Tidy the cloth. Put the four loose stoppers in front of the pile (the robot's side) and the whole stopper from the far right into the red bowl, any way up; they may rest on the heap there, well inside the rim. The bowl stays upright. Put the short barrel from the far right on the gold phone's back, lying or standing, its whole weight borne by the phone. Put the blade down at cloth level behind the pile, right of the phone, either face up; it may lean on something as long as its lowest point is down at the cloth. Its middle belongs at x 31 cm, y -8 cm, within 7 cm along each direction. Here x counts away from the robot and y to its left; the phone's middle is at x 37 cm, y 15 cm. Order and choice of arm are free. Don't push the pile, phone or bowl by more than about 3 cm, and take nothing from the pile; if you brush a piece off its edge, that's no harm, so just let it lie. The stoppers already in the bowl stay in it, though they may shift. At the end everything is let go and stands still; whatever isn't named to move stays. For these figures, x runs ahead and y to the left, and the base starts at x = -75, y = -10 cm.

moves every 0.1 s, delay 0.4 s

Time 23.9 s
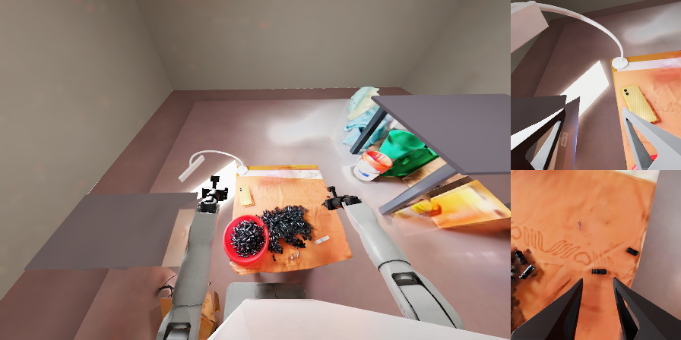C550 R622724362483588544595504530046e614641237 L445679364490558581599515501089e455653211 E500551

R499508503
R499516506
R498518507
R497515508
R499509507
R500506505
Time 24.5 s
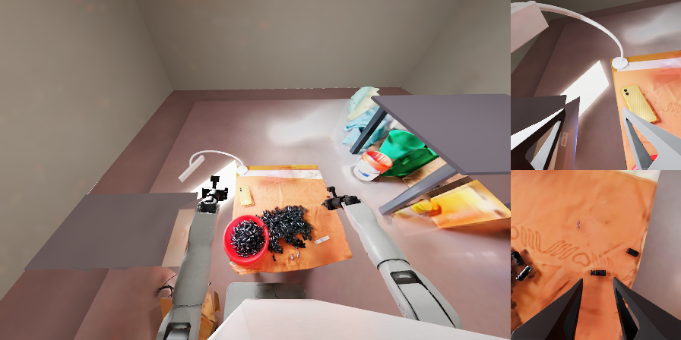C550 R622726363483588544595503530046e613641238 L445679364490558581599515501089e455653211 E500551

R500504504
R500504502
R499502501500500500460
R500500500500500500460
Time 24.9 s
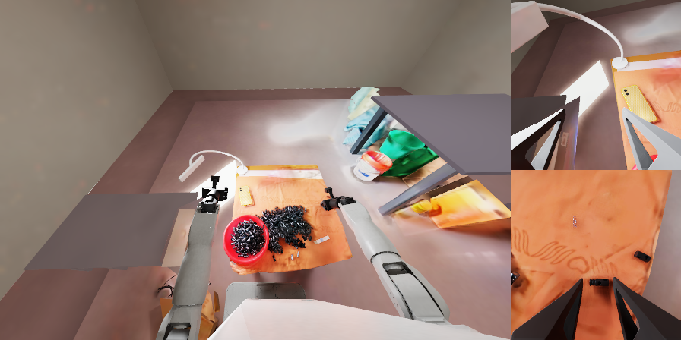C550 R621732365482588544595504530046e610640243 L445679364490558581599515501089e455653211 E500551

R501500500500500500469
R501500500500500500473
R501499500500500500473
R501499500500500500473
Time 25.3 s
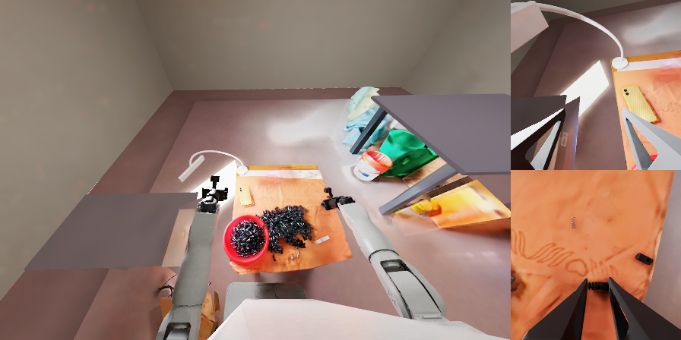C550 R621733366483588544595504530030e609640245 L445679364490558581599515501089e455653211 E500551

R501490499
R501481498
R501472498
R505470494
R506483493
R504496495
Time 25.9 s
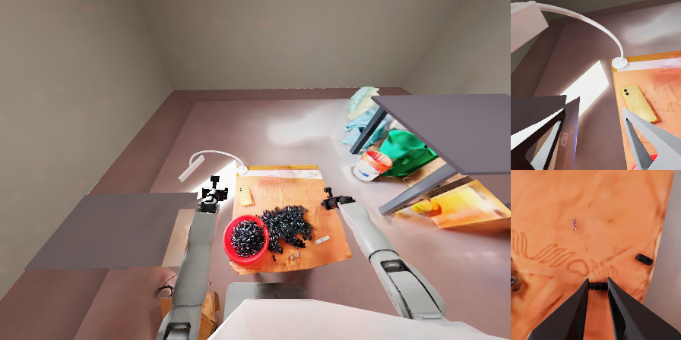C550 R620731366482588544595504530028e610640244 L445679364490558581599515501089e455653211 E500551

R502502496
R500502496
R500502496
R500502497
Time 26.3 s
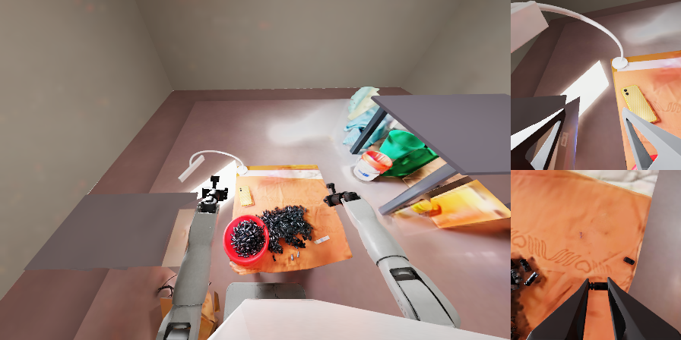C550 R621720366483588545595503530028e613640240 L445679364490558581599515501089e455653211 E500551

R500502497
hold
hold
hold
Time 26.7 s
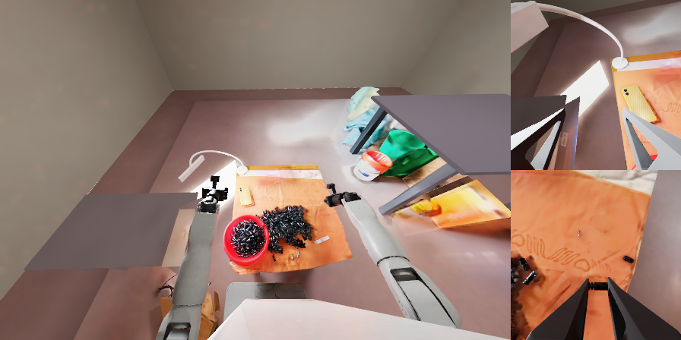C550 R621721366483588545595503530028e614640239 L445679364490558581599515501089e455653211 E500551

hold
hold
R493488497499501501490
R486475493498503502490
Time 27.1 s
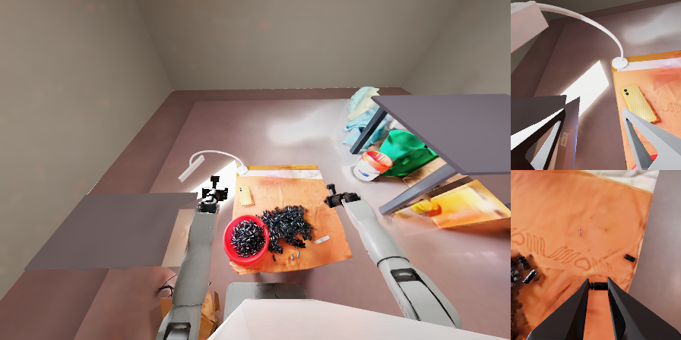C550 R621721365483588544595503530028e614640238 L445679364490558581599515501089e455653211 E500551

R477473490498503503490
R474477488498503503490
R469486484498503503490
R466492482498503503490
R463496481498502503490
R463498482498502503490
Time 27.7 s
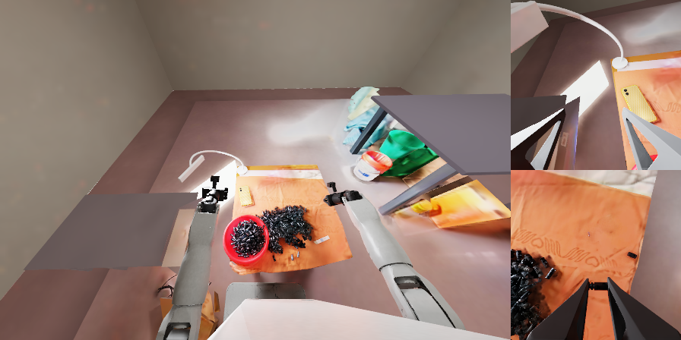C550 R616712362482589542596507526028e613642234 L445679364490558581599515501089e455653211 E500551

R466499482498501502490
R472498480498501501490e536486489
R478496480499501500490e524491488
R475498481499500500490
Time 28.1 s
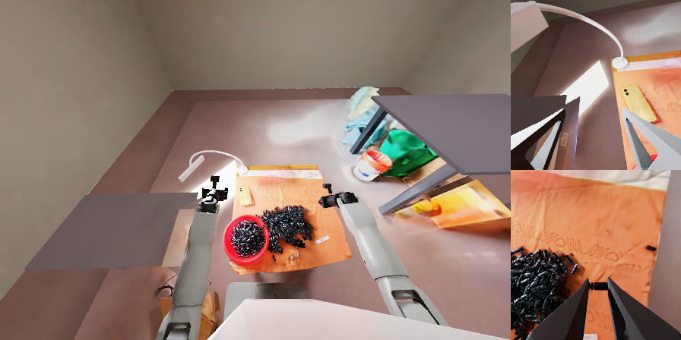C550 R603709356479589541597513521028e610645227 L445679364490558581599515501089e455653211 E500551

R470501483499500501490
R463502482499499503490
R463501481499498502490e499501491
R466501481499498501490e501500492
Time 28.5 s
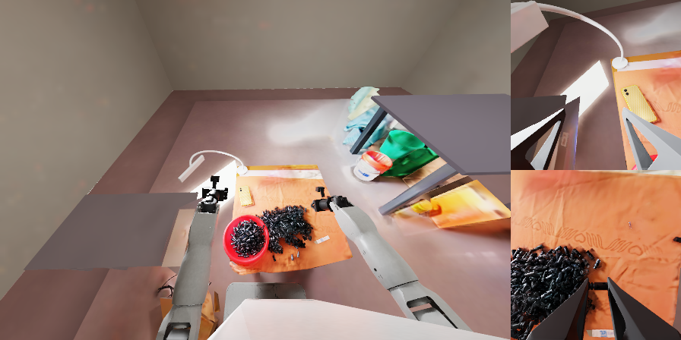C550 R591708350478589540597516519028e619641222 L445679364490558581599515501089e455653211 E500551

R467500483499498501490
R472499485500498500490
R469499484500498501490e501500495
R464499482500497502490e505498498
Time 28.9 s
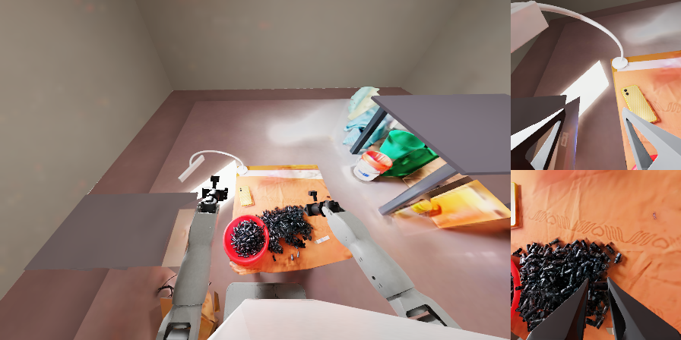C550 R576709342474589538596519520028e617643218 L445679364490558581599515501089e455653211 E500551

R466499483500496501490
R475497489501497499490
R470498487501496500490e504498502
R464500482500495501490e507496505
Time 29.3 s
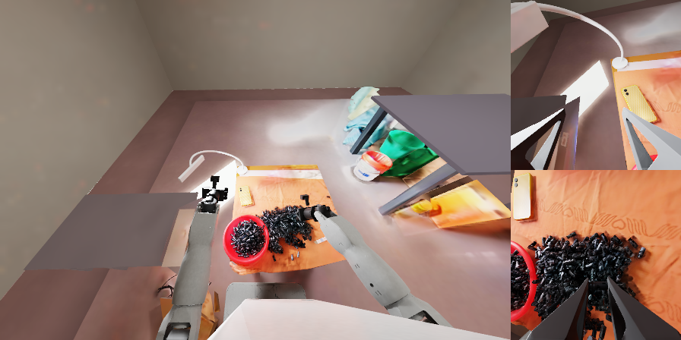C550 R563709335472589536595521522028e616643215 L445679364490558581599515501089e455653211 E500551

R465499482500494500490
R476496490502496498490
R472495491503495499490e505497510
R464497486502493500490e507496514
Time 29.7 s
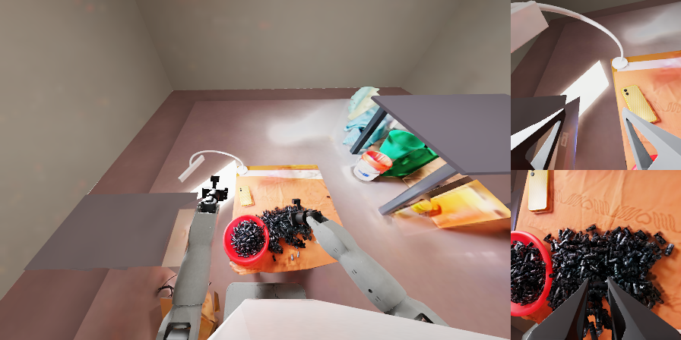C550 R550709328469589534594522527028e616643215 L445679364490558581599515501089e455653211 E500551

R465496486501492500490
R476495493503494499490
R472496492503494499490e502497516
R465497485502492499490e502497519
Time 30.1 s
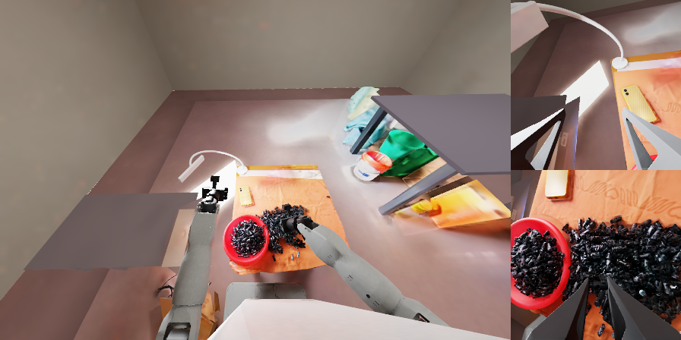C550 R541710322469589533592520533028e617643215 L445679364490558581599515501089e455653211 E500551

R467497488502491499490
R472496495504492499490
R470501493504492499490e497498521
R468505488502491500490e497497523
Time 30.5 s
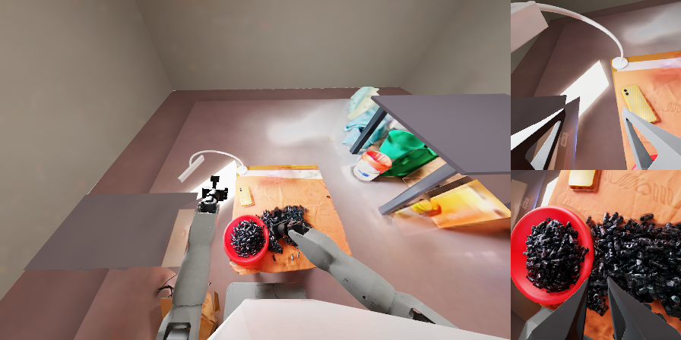C550 R525711313464589530587521544028e617642219 L445679364490558581599515501089e455653211 E500551

R482503495501494500490
R492505506503496499490
R491509503503496499490
R490512498502495499490e501495521
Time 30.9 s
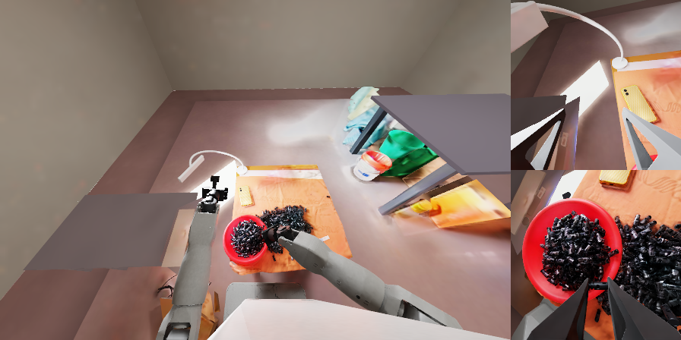C550 R512711306461588527581519555028e616642225 L445679364490558581599515501089e455653211 E500551

R489509497502496500490e502494522
R496503503502497499490
R502501513503500499490
R500504507
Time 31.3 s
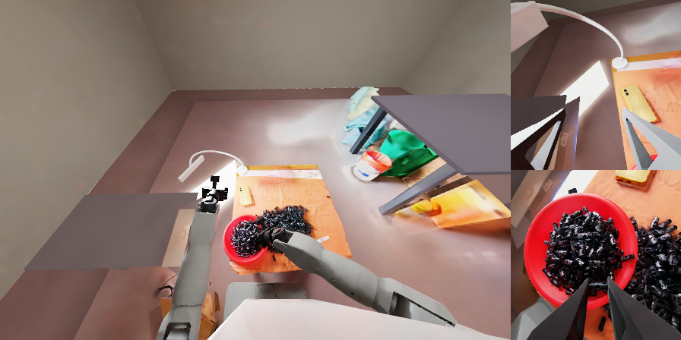C550 R507715305460588527577517561028e615642230 L445679364490558581599515501089e455653211 E500551

R498506501e500497510
R496506500e500496512
R496504502
R499503508
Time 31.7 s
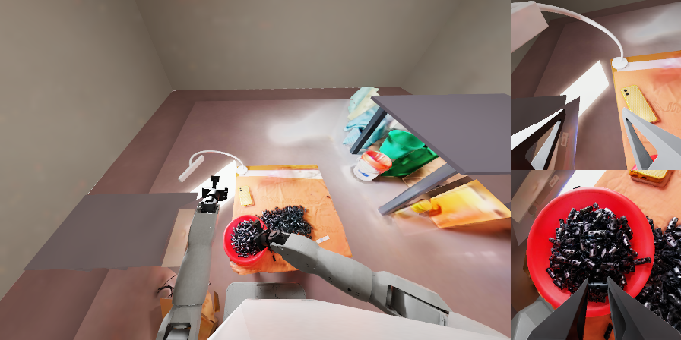C550 R504717304459587526575516564028e615641234 L445679364490558581599515501089e455653211 E500551

R499501506501500499514
R498499503501499500513
R498498503501499500512
R500498504
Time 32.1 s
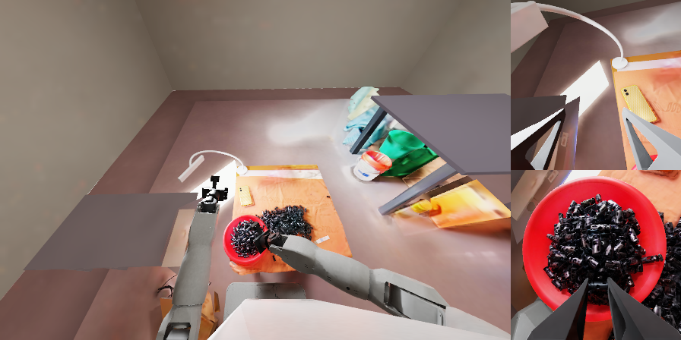C550 R503720302459588525575517564028e615640236 L445679364490558581599515501089e455653211 E500551

R500499502
hold
hold
hold
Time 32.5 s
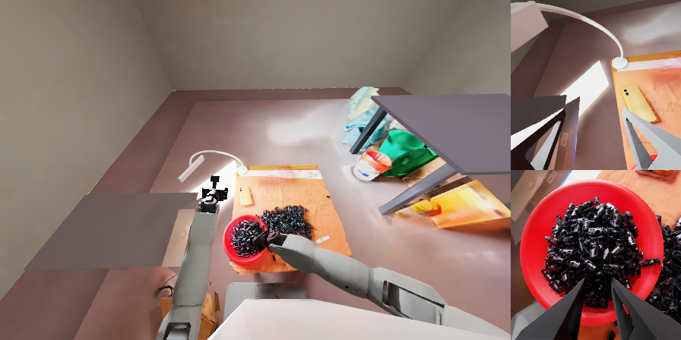C550 R503720303459587526575516564039e615640237 L445679364490558581599515501089e455653211 E500551

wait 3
R509491497501504500500
R518483493501508500500
R528484486500512500490
R535495479500515499490
R537501476499516499494
R536503475499516499500e519495464
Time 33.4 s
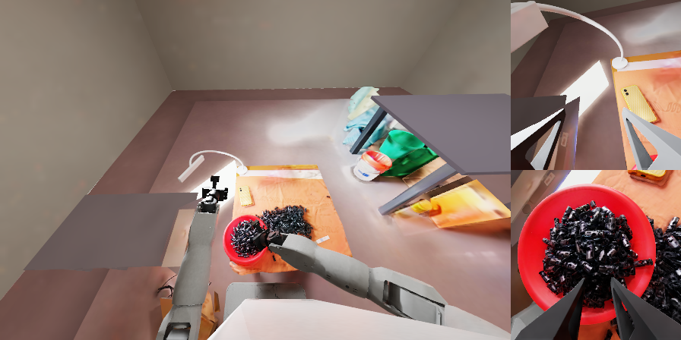C550 R504718305461587529577514562039e616640236 L445679364490558581599515501089e455653211 E500551

R535502477499516499500
R535501482500517499500
R536501483501517499500
R535503479500516499500
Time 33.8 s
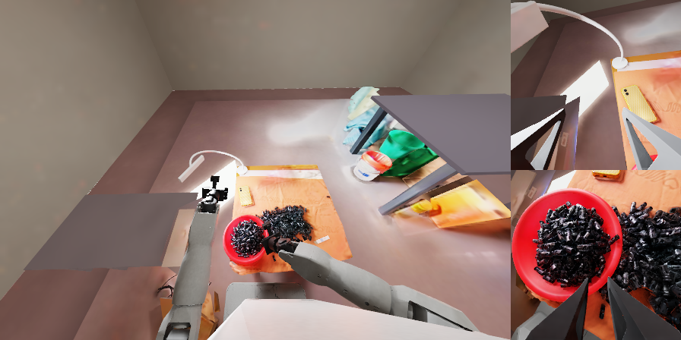C550 R518714300469587538589512545029e623639224 L445679364490558581599515501089e455653211 E500551

R535503478499516499500e505496456
R535503480499517499500e501497454
R537503478500519499500e500495454
R534504473499518500500e500494456
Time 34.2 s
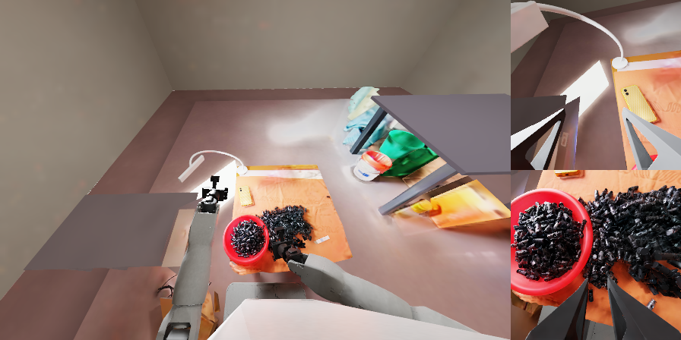C550 R530713296479586546596510525029e628637213 L445679364490558581599515501089e455653211 E500551

R533505473499517499500
R531504476499516499500
R518503484499510500500
R514508493499509500500e483504473
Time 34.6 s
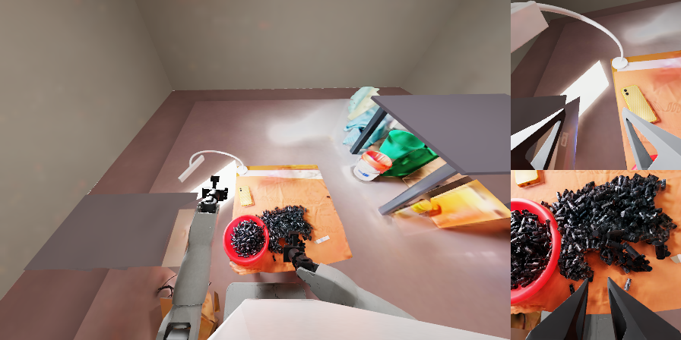C550 R547713291494586551600508499029e630635198 L445679364490558581599515501089e455653211 E500551

R514512498500511499500e474508472
R509515493499511500500
R497514484497505501500
R501510494e481505484
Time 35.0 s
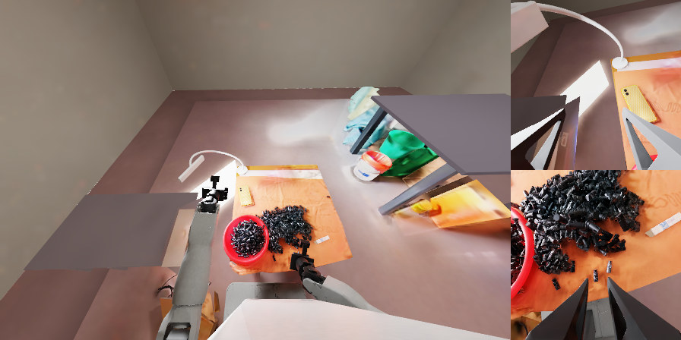C550 R557715284504586551598507480029e630633187 L445679364490558581599515501089e455653211 E500551

R503509502e479506484
R500510501
R494511494
R499509497499501501500e483504489
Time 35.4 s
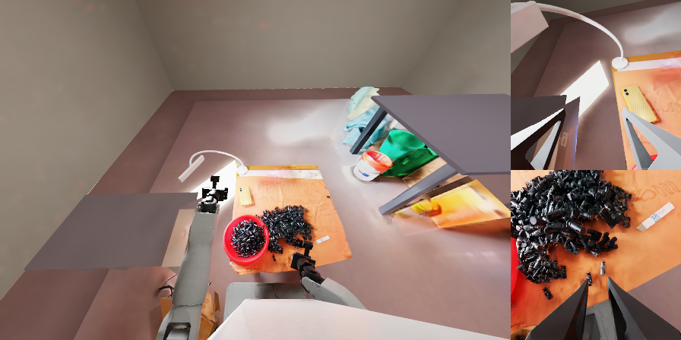C550 R560719284510586550595506471029e623636181 L445679364490558581599515501089e455653211 E500551

R501508501e479505487
R499508498
R495507495
R499504496e490502493
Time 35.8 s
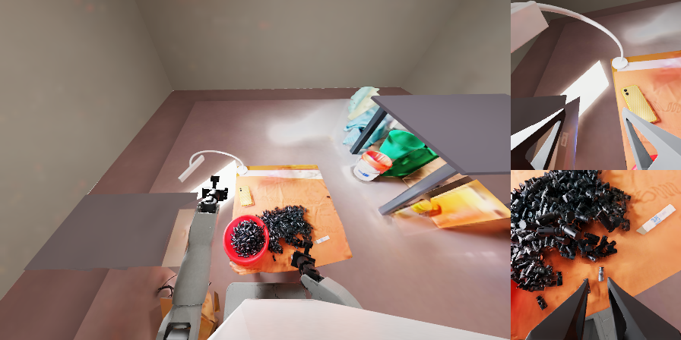C550 R562721286511585551595506470029e617637178 L445679364490558581599515501089e455653211 E500551

R500502498e491501493
R499501496
R498501496
R500501497
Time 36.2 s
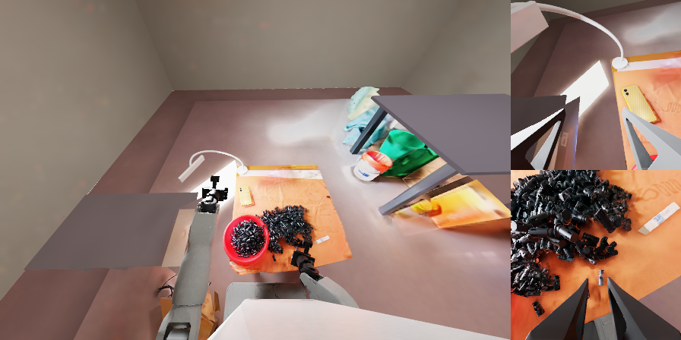C550 R562723287511585551595507469029e612639175 L445679364490558581599515501089e455653211 E500551

R500501497
R500501497
hold
hold
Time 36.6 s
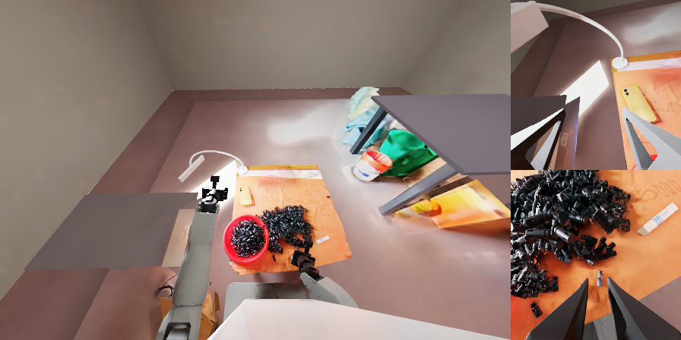C550 R562724287511585551595506469029e611639174 L445679364490558581599515501089e455653211 E500551

hold
hold
R500507500
R500515500
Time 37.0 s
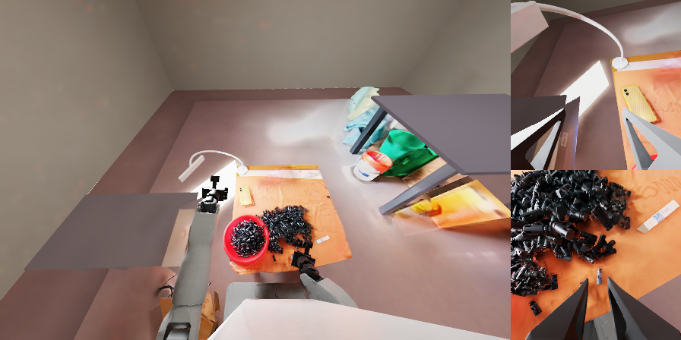C550 R562724286511586551595506469029e611639173 L445679364490558581599515501089e455653211 E500551

R502518502500499499500e485505498
R501515505e482506498
R500509505
R499506504
R501504504
R502504504e488503497
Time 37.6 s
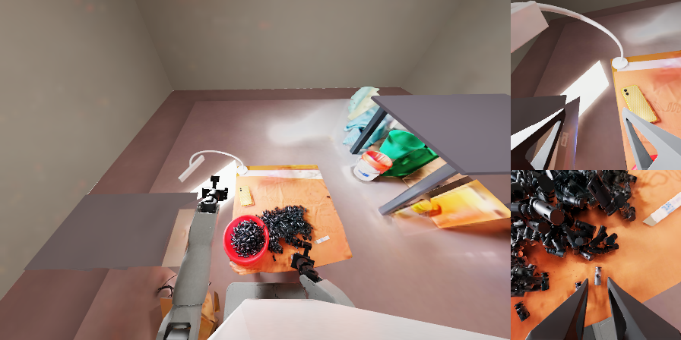C550 R563730286511586550595506470029e609640173 L445679364490558581599515501089e455653211 E500551

R501501505501500500471e488502497
R499500502500501500471
R497500499499500500486
R499500499500500500491
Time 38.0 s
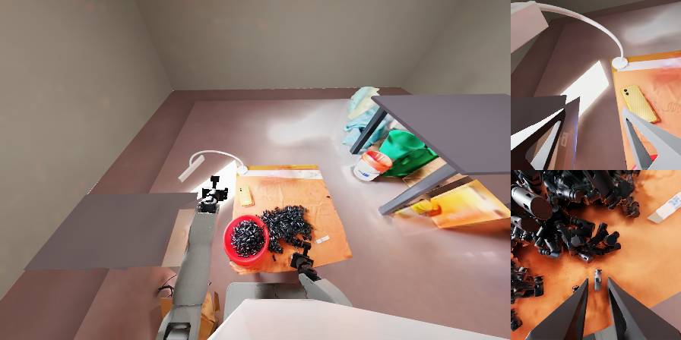C550 R563733286510586549595506469029e606641173 L445679364490558581599515501089e455653211 E500551

R500500499500500500491
R501500499500500500491
R500491498
R500482497
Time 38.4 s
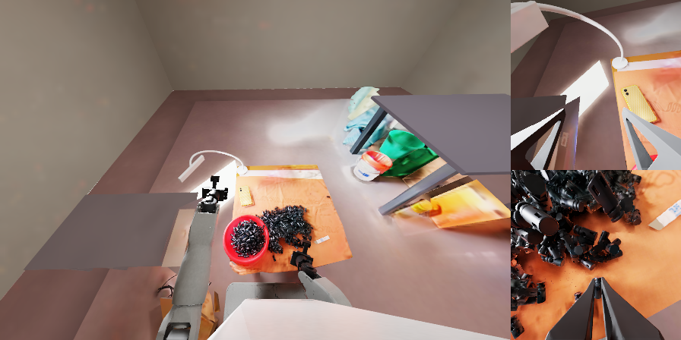C550 R563732288511585551595506470010e602642172 L445679364490558581599515501089e455653211 E500551

R499473496
R500467498e489495480
R502478500e487497485
R498493498
R493502496
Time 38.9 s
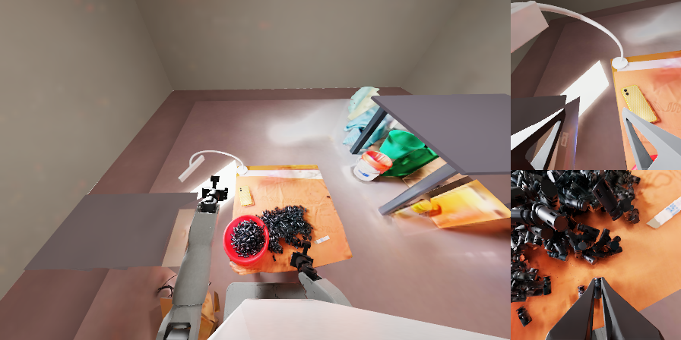C550 R561729287510586550595506470010e602641171 L445679364490558581599515501089e455653211 E500551

hold
hold
hold
hold
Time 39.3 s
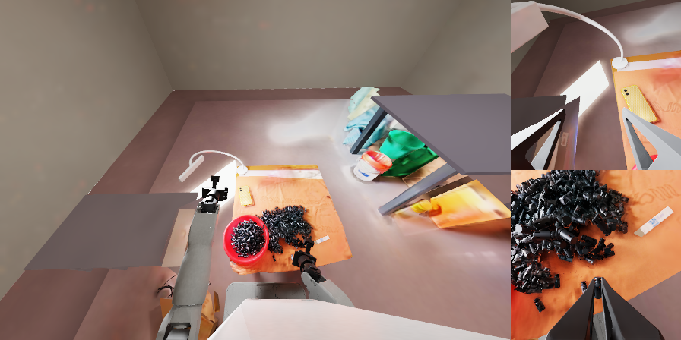C550 R563721287511585551595506470010e601640166 L445679364490558581599515501089e455653211 E500551

hold
R490490503500492500491
R480480505500485501491
R473480507500481501491e511500508
R474483513501482501491e507503513
R470490512500483501491
R466494510500482501491
